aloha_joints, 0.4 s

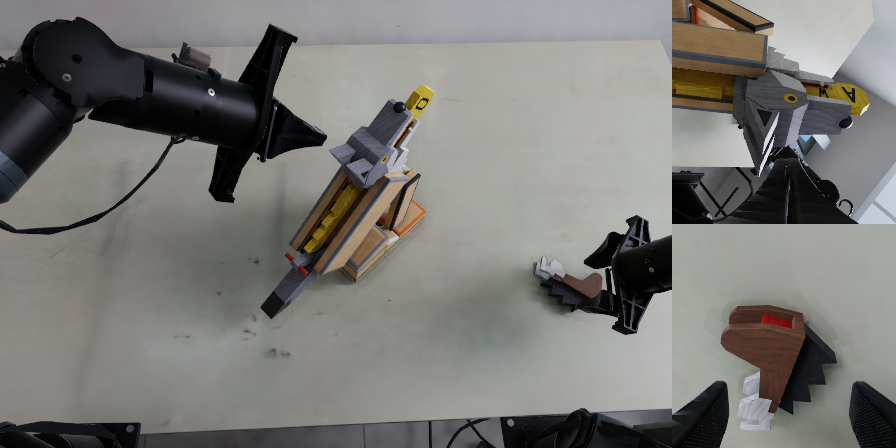R joints -34 94 -42 19 47 65, 225 -390 60, 11 23 -97, -93 37 -1, 64. L joints -25 89 -80 -46 56 -53, 298 12 319, 22 -75 -62, 58 -41 71, 0. Camera 4 0 717, 44 -3 -90, -2 -100 2
[-0.442, 1.561, -1.397, -0.797, 0.986, -0.923, 0.00, -0.585, 1.640, -0.732, 0.328, 0.824, 1.133, 0.64]

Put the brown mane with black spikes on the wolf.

[-0.442, 1.561, -1.397, -0.797, 0.986, -0.923, 0.00, -0.538, 1.702, -0.693, 0.361, 0.751, 1.099, 0.66]
